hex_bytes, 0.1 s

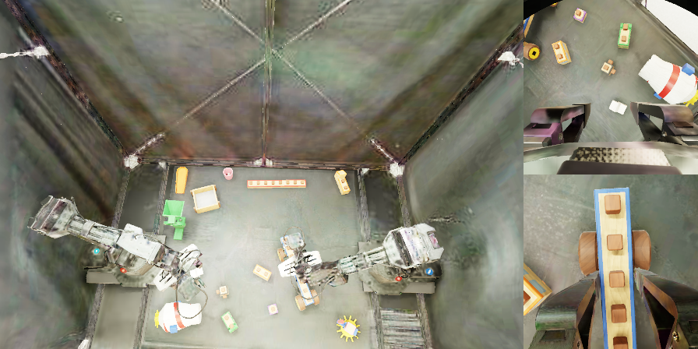R 131 1179 233, -17 88 45, 94 1 34, 31. L -204 1017 148, 28 96 -11, -72 13 -68, 51. Camera 1244, 1 90 44, 100 -2 0

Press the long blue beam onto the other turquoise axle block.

7F98107DB7F0833814FFF8647AC82B7E781777D000
